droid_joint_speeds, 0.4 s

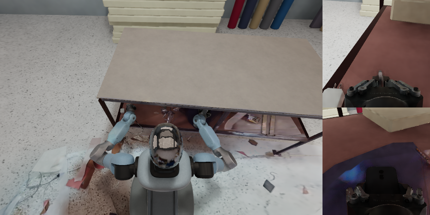R joints -43 49 6 98 76 -22 66, 594 -433 30, 67 -45 -59, -56 -83 -1, 75. L joints 30 -50 7 -92 -71 28 -44, 667 294 20, 80 11 -59, 14 -99 1, 9. Camera -172 29 1271, 54 -2 -84, -1 -100 1

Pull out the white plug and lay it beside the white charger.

[0.00, 0.00, 0.00, 0.00, 0.00, 0.00, 0.00, 0.68, -0.03, 0.02, 0.05, 0.01, -0.03, -0.03, -0.01, 1.00]
